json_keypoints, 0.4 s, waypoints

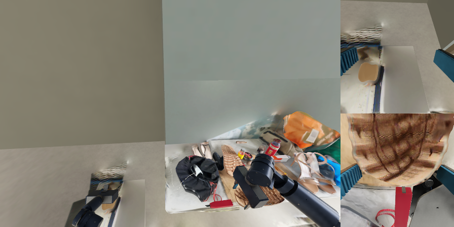R 441 -379 43, 0 0 -100, -99 -13 0, 92. L 572 415 -137, 74 0 -68, 2 -100 3, 91. Base. Camera 145 1 758, 85 0 -53, 0 -100 0
{"right": {"points": [441.3, -379.5, 163.2, 496.7, -372.2, 43.2, 386.1, -386.8, 43.1]}, "left": {"points": [483.5, 415.3, -55.5, 573.1, 359.5, -135.2, 570.6, 470.9, -138.1]}, "base": [0.0, 0.0, 0.000]}

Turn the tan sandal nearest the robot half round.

{"right": {"points": [444.2, -396.7, 155.2, 499.6, -389.8, 35.2, 389.1, -404.4, 35.1]}, "left": {"points": [483.4, 415.3, -55.7, 573.0, 359.5, -135.4, 570.5, 470.9, -138.3]}, "base": [-0.1, 0.0, 0.000]}
